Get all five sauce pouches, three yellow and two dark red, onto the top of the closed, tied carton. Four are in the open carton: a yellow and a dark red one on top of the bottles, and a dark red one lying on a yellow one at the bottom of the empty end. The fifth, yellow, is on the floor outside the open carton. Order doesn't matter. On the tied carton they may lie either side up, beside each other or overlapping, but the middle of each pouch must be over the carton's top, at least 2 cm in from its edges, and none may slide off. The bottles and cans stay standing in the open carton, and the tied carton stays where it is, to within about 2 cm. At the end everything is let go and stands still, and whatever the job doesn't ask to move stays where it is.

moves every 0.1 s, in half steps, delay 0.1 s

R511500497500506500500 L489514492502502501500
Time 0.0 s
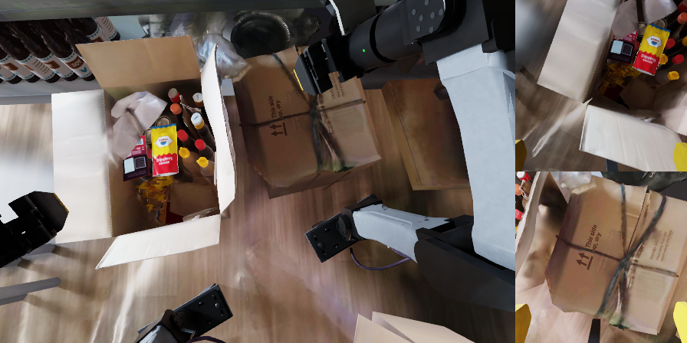C578 R530598318476588540587502548093 L411599253479589541588499548093

R523502495500512500500 L477528483504506502500
R541502488500520500500 L459550471507510504500
R558500481500528500500 L449554468512516507500
R571496475502536501500 L439558465519524510500
R581494469502542501500 L433562468523530512500
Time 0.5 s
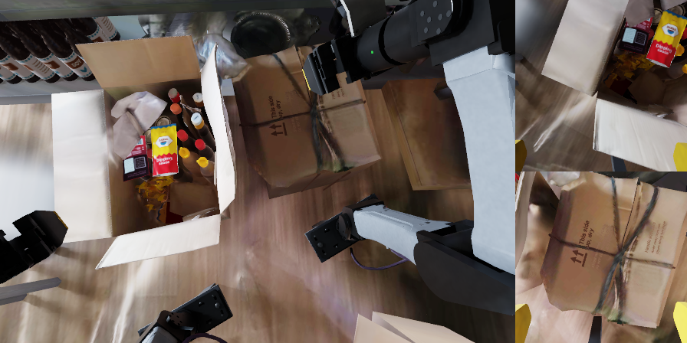C578 R535599318479589541591502541093 L404610246481590539587498549093

R584498466500544500500 L428566470524534515500
R584502463498544499500 L426568473525538516500
R582506462496544498500 L424570477525538516500
R580506461496544500500 L420578475524538515500
R583506461496544500500 L423582474524538515500
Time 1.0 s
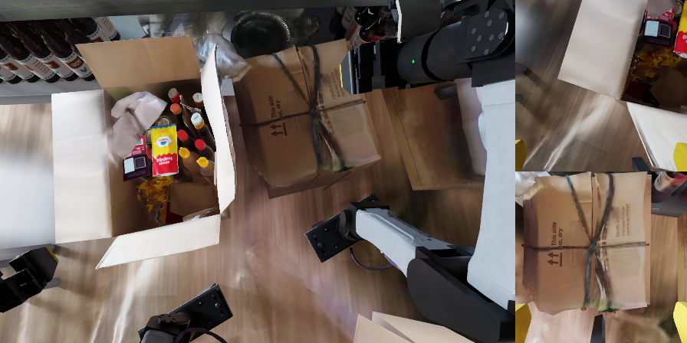C578 R551598314491588547599502515093 L389627234483586548592496540093

R581506460496542500500 L424582472525538516500
R579506459496542500500 L428586473524536515500
R575506459496540500500 L431590472524534515500
R574506460496540500500 L438594476522532514500
R572506459496540500500 L444598477522528514500
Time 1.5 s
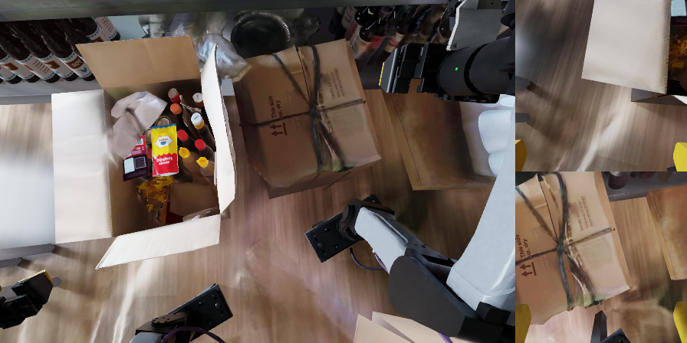C578 R568599310505588547599502486093 L374647225488581557597496525093

R571506461496538500500 L456604485520524513500
R571506461496538500500 L463608489518520512500
R571508461496538500500 L479600500515514510500
R572508464496538500500 L494596506515510506500
R565510472496534500500 L501574510513506505500
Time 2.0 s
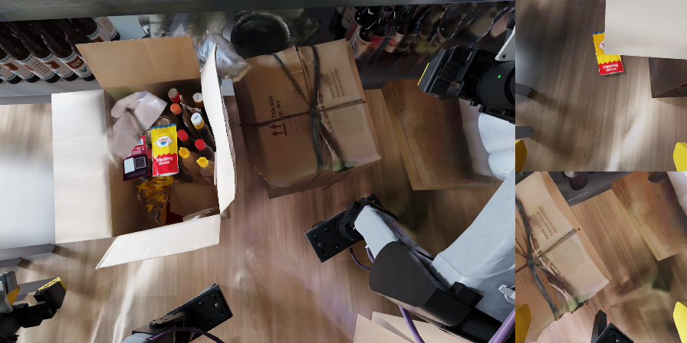C578 R584599304518588544591502459093 L365670220491578562599500515093

R560510478496530500500 L500558509512504504500
R549506485496524498500 L502532508511502501500
R542502489499522497500 L505514507512502499500
R533498493500518496500 L511506508511502497500
R530496496502514496500 L516504509512502495500
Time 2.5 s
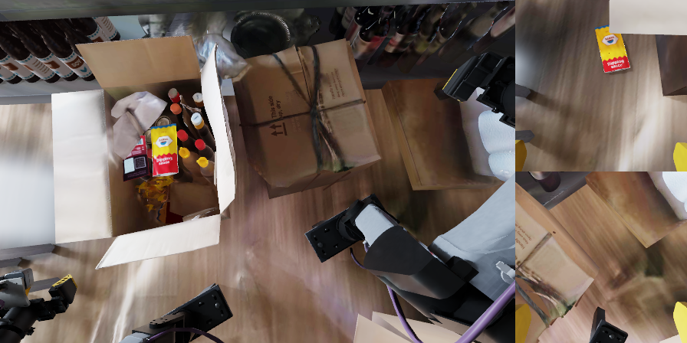C578 R593601300524590537583501445093 L363679220488577562599504514093

R521496500502510496500 L518506510511502492500
R517494502504508497500 L520506509511502492500
R512492502504506497500 L520506509511502492500
R511492501504506497500 L520506509511502492500
R510492503504506497500 L520506509512502491500
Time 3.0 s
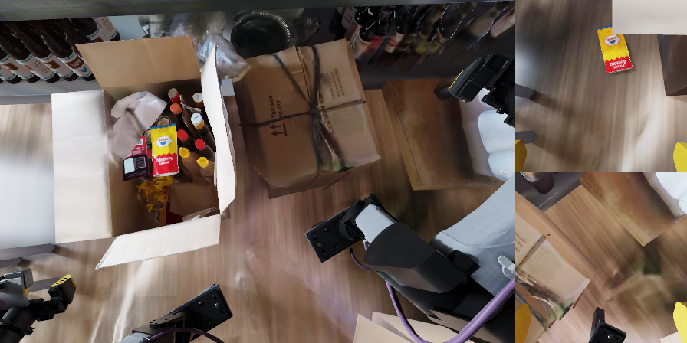C578 R595601299525590536582500442093 L363679220487577563599505513093

R510492503504506497500 L522506510512502491500
R510492503504506497500 L520506509512502491500
R510492503504504497500 L522506510512500491500
R510492503504504497500 L520506509512500491500
R510492503504504497500 L522506510512500491500
R509492505504504497500 L520506509512500491500
R509492505504504497500 L523506508510500490500
R507492504504504497500 L522506510510500490500
R507492504504504497500 L523506508510500490500
R507492504504504497500 L523506508510500490500
R507492504504504497500 L520504509510500490500
R507492504504504497500 L520504509510500490500
R507492504504504497500 L520504509510500490500
R506492501 L520504509510500490500
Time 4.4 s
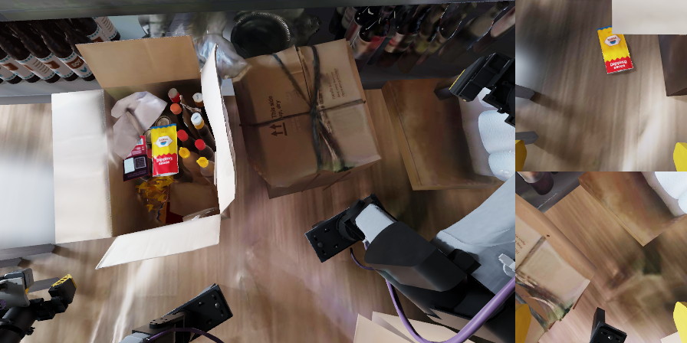C578 R596601299525590536581501441093 L363679220487577563599506513093

R504492500 L520504509512500491500
R504494500 L521506507510500490500
R502494501 L520506504507500490500
R503494499 L517506502507500492500
R503494499 L515506501505500491500
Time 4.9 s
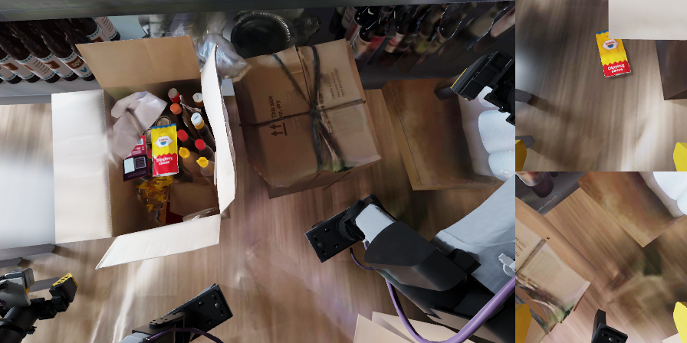C578 R596601299526589537580501440093 L364679221488575565599505513093

R503496499 L515506501505500491500
R502496501 L515526506508500493500
R502496501 L515544510510498494500
R503496499 L515570515514498496500
R501496498 L510582519517496498500
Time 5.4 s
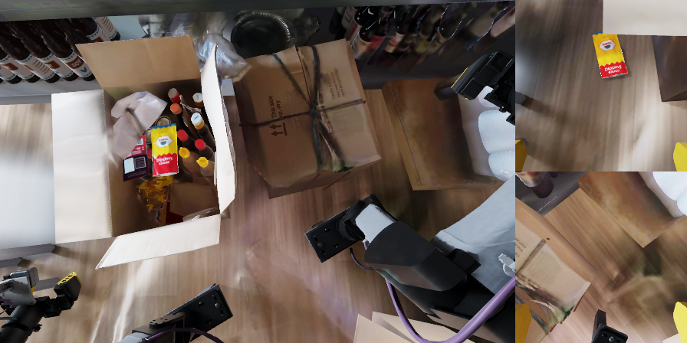C578 R596601299526589537580501440093 L365683222490574566599502513093

R501496498 L501570519517494502500
R501496498 L495568522518494505500
R501496498 L489568524519494508500
R501496498 L489576528519494506500
R501496498 L494556524516496504500
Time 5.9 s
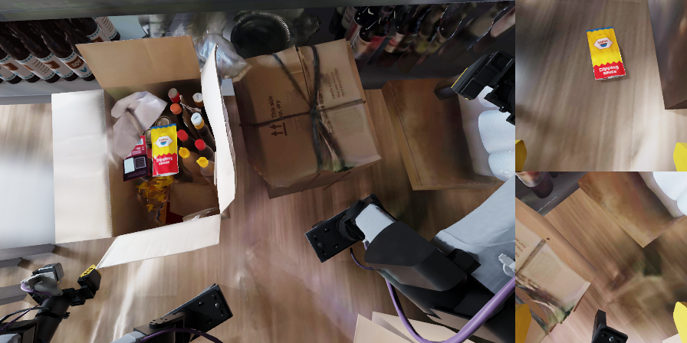C578 R596601299526589537580501440093 L367700224488569572599500516093

L495552529515496506500
L492552539517496507500
L495568547518496505500
L501552539514498503500
L494546545513496505500
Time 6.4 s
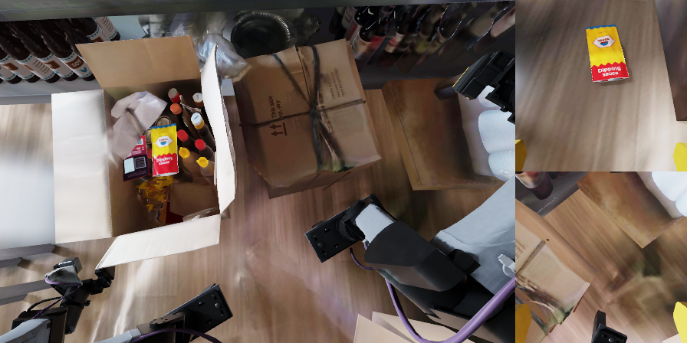C578 R596600299527589537580501440093 L369715228486564576598498519093

L480540550515496510500
L481556560516496509500
L486544551512498507500
L482538554512498507500
L474532561513496509500
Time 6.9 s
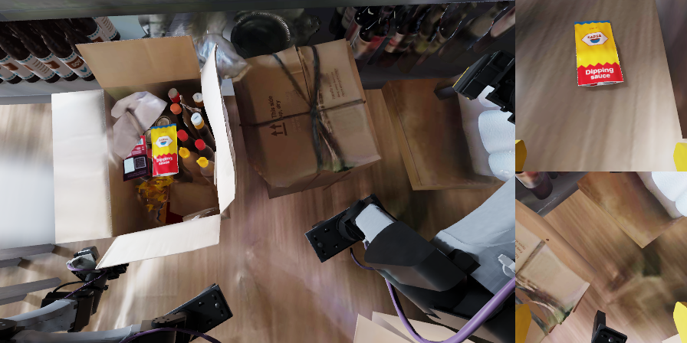C578 R596600299527589537580501440093 L371727236485561578598497521093

L473544572514496512500
L485534558511496508500
L487534557511496506500
L478530554510494507500
L471534557509494509500
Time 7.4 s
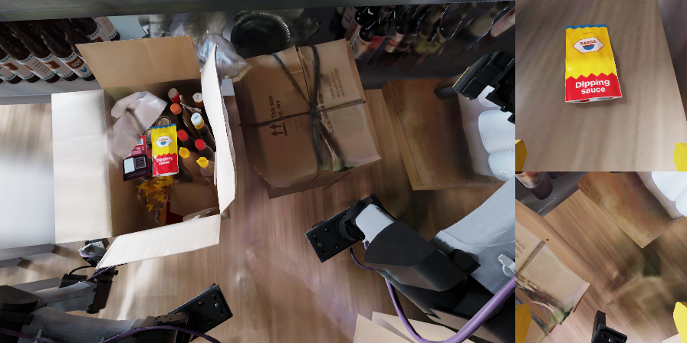C578 R596600299527589537580501440093 L371736246484556581598497521093

L481532556505494507500
L485522540503494506500
L481516531503492506500
L477514526502492508500
L478516524501494507500
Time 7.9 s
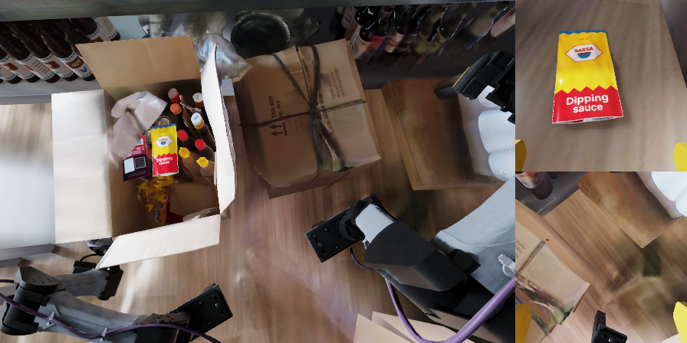C578 R596600299527589537580501440093 L371742254483553583598497522093

L482514524501496507500
L486514522501496507500
L487512520501496507500
L489514521499496506500
L487512520499496506500
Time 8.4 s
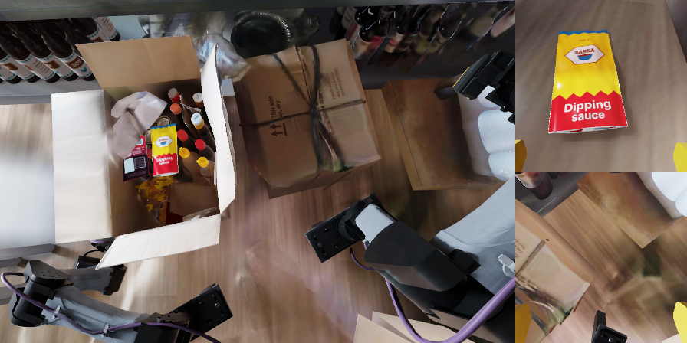C578 R596600299527589537580501440093 L370745257482552584597497523093

L484506516501496507500
L484502512501496507500
L486502508501496507500
L486502508499496506500
L487502507499496506500
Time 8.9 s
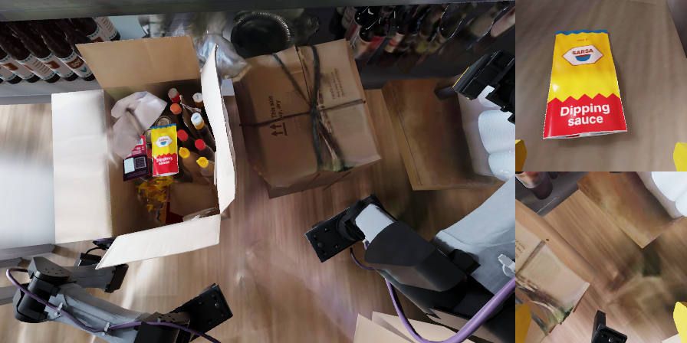C578 R596600299527589537580501440093 L370746258482552584597497523093

L487500507499496506500
L487500507499496506500
L487500507499496506500
L487500507500498509500
L487500507500498509500
L487500507500498509500
L489500508501498507500
L489500508499498506500
L489500508499498506500
L490500506499498506500
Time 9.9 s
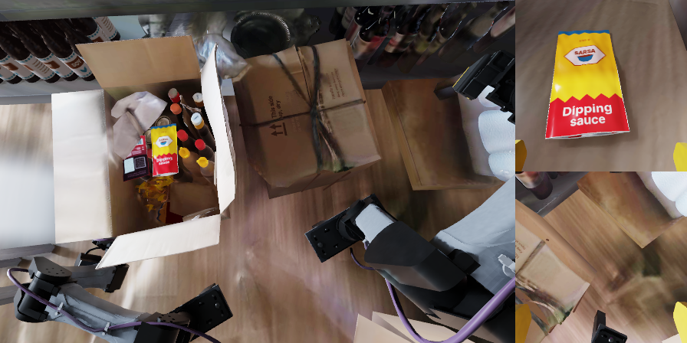C578 R596600299527589537580501440093 L370746258481552584597498523093

L490500506
L490500506
L492500507
L492500507
L493500505
L494500503
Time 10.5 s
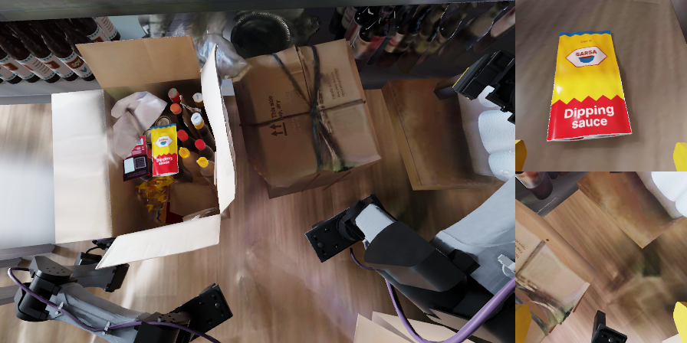C578 R596600299527589537580501440093 L369746259480551583597499524093

L494500503
L494500503
L494500503
L494500503
L490510510
L485520519
L478532532
L478542536
L484542534
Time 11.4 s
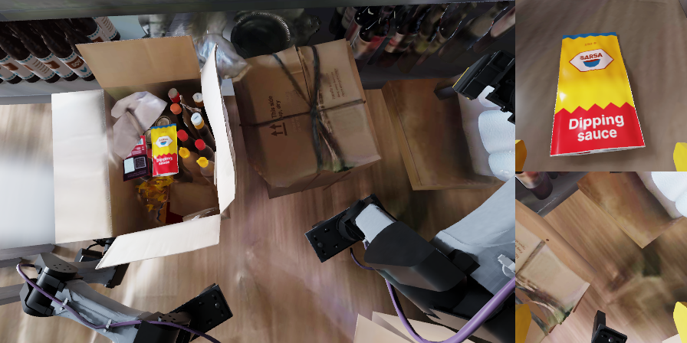C578 R596600299527589537580501440093 L366749262479550584597502523093

L490542527498498492500
L499538518496496491500
L501536512496496491500
L503528506496496491500
L504524505496498491500
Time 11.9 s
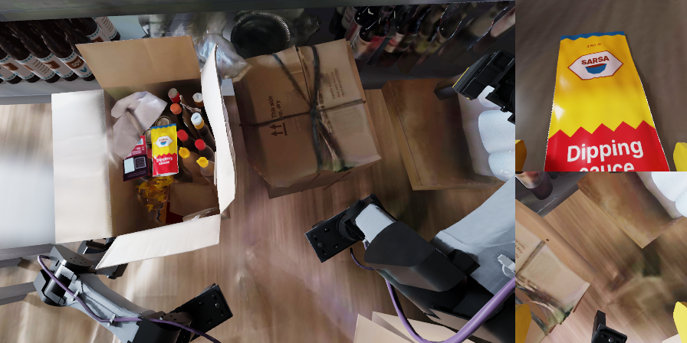C578 R596600299527589537580501440093 L363755268478549584597504523093

L504518502496498491500
L504514502497498494500
L504512500497498494493
L505512498497498494493
L505512498497498494486
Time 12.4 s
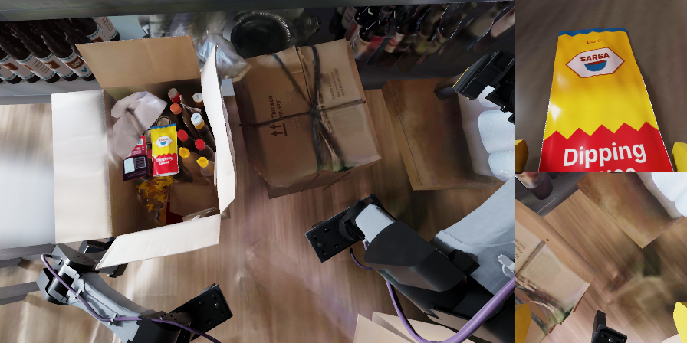C578 R596600299527589537580501440093 L363756268478549584597503524089

L503510499497498494486
L503510499496498495486
L503510499496498495486
L503510499496498495493
L503508499496498495493
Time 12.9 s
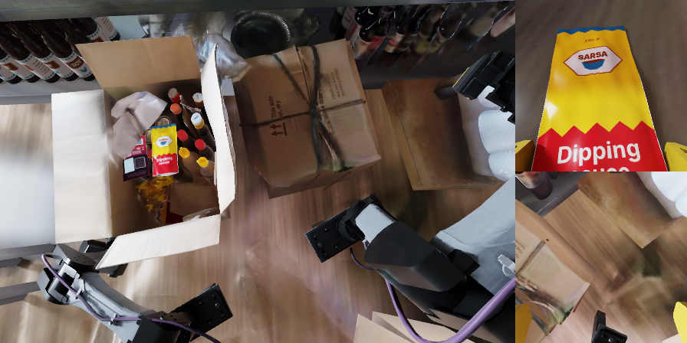C578 R596600299527589537580501440093 L363756268478550584597502524080

L506500489496498495493
L510490482496498495490
L516470458496496495490
L515448438496494495490
L505426412497486496490
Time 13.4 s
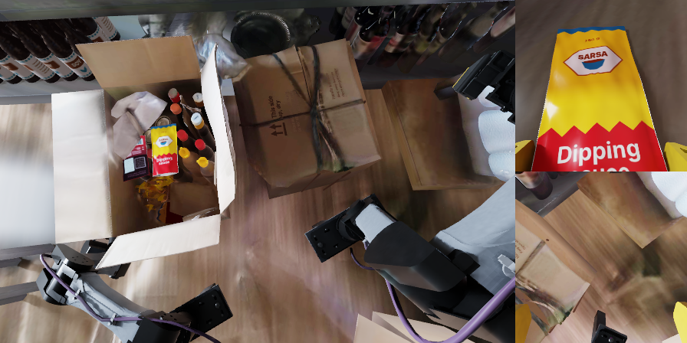C578 R596600299527589537580501440093 L367756266479551583597500524080

L482410395500480504490
L465404401503478511490
L449398418505480521490
L441396432508484527490
L441410461507494529490
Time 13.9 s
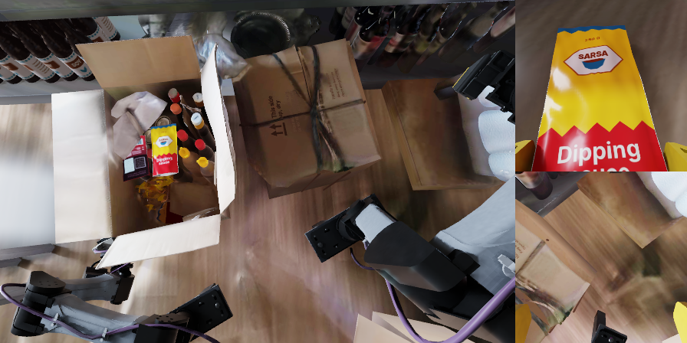C578 R596600299527589537580501440093 L373749245473559576591490540080

L443412458507492529490
L452410449505492525490
L458404434505488523490
L457416449506492522490
L454400443505490523490
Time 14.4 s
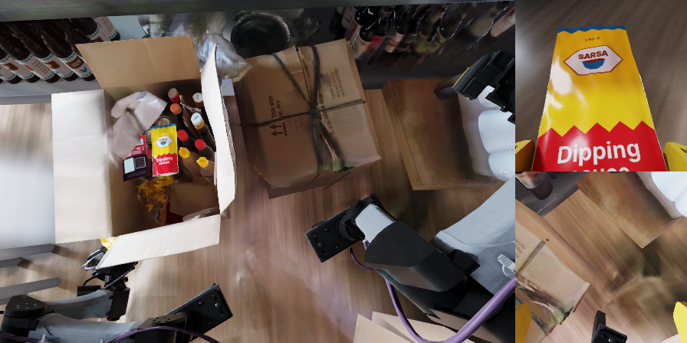C578 R596600299527589537580501440093 L371741233463559572586492550080

L459384432505488523490
L466354425504486522490
L459338421504486522490
L461370454504496522490
L472370476506502519490
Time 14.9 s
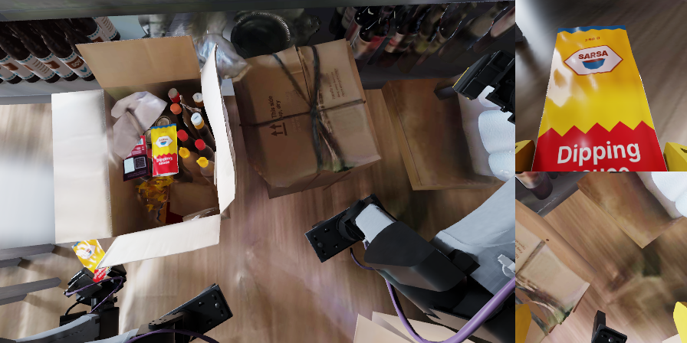C578 R596600299527589537580501440093 L367724218451558565578496563080

L492370489506504510490
L505348496506504506490
L497328496507504508490
L489328499508504511490
L498334499507502508490
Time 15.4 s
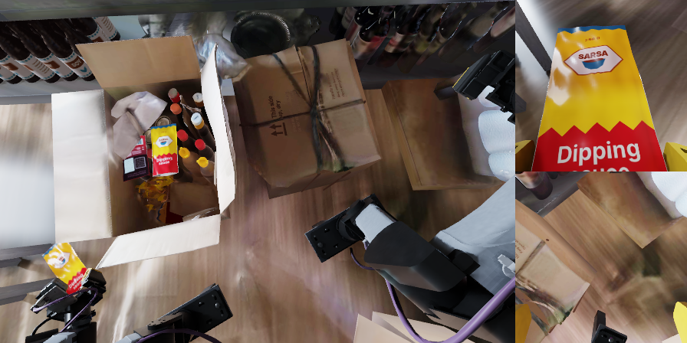C578 R596600299527589537580501440093 L364699216446556563577501564080

L512360499509502500490
L520378502509502496490
L521424502508502493490
L523460503509502491490
L521484502508502493490
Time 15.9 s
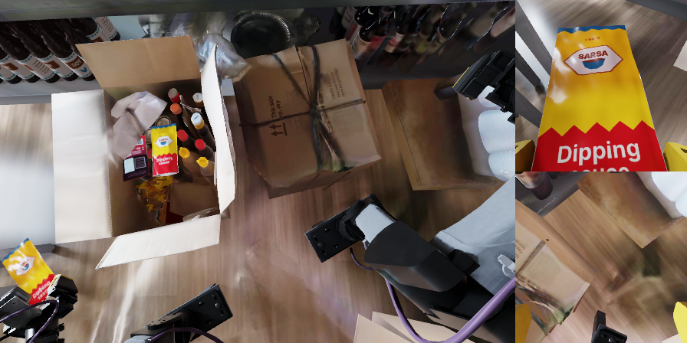C578 R596600299527589537580501440093 L362676215444554563576505564080

L515484501509502496490
L509478500506504501490
L506476501507504504490
L504474500506504506490
L500472500507502508490
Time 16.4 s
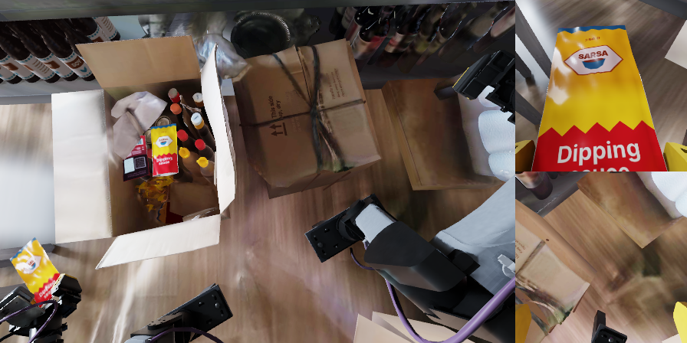C578 R596600299527589537580501440093 L364678215447557563576500565080

L500472500507502508490
L500470500507504508490
L500470500507504508490
L500472500507504508490
L500472500507504508490
L500470500507504508490
L500470500507504508490
L500470500507504508490
L500472500507504508490
L500472500507504508490
L500472500505504507490
L501472503504504509490
L501472503504504509490
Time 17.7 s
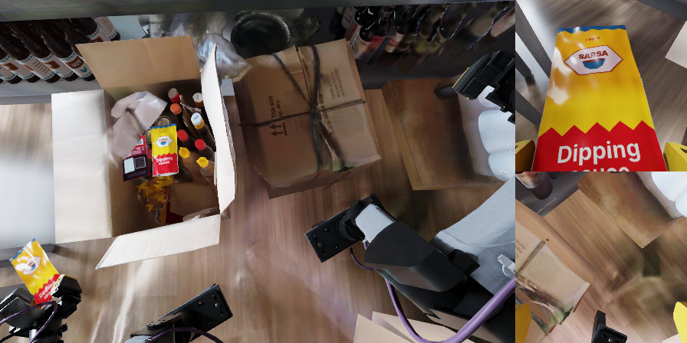C578 R596600299527589537580501440093 L364678215447556563576499565080

L499472502504504509490
L499472502504504509490
L498472504504504509490
L500472504504504509490
L510452510504508509490
L523430517502512508490
L541396529502518508490
L556378539501524507490
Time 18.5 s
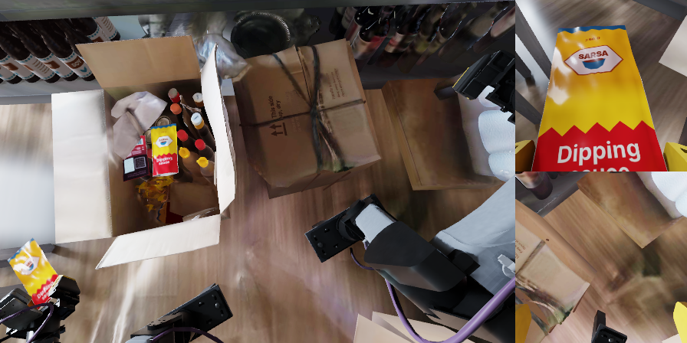C578 R596600299527589537580501440093 L365673215447556563576499565080

L577366551501532503490
L594366562500536496490
L604364568500540491490
L606360569499538493490
L620372572500538491490
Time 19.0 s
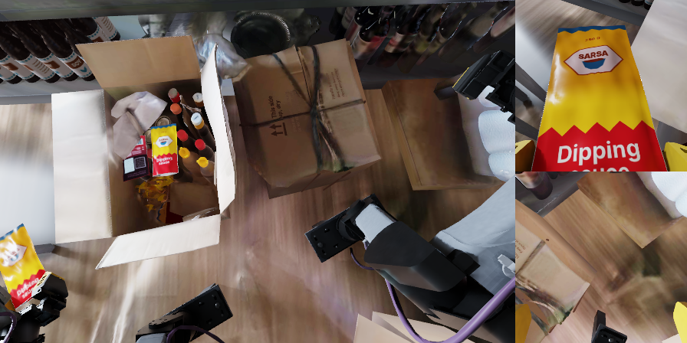C578 R596600299527589537580501440093 L376647223454556569585505552080

L635386578501538489490
L649410583501536489490
L653422583500534491490
L654438581499528493490
L647450577499520493490
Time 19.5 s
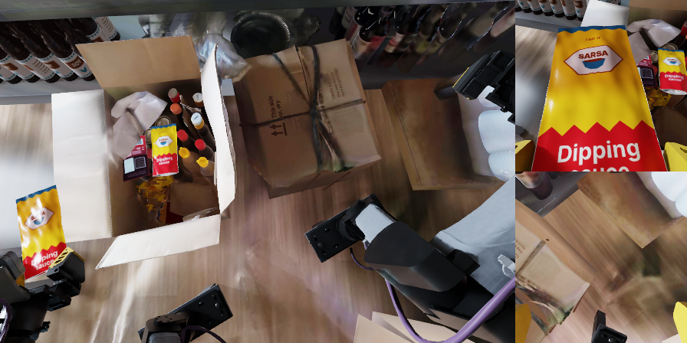C578 R596600299527589537580501440093 L401628240475558578596504528080

L639464575498514495490
L632480571498508495490
L623496571498502495490
L611502572500496496490
L596490579506490501490
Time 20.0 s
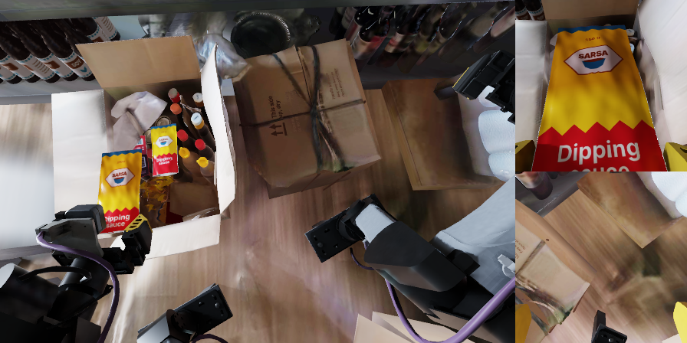C578 R596600299527589537580501440093 L437624257499562578600501501080

L586476590513486505490
L584466600519484506490
L586464610520486504490
L590448615529488502490
L599432624537492499490
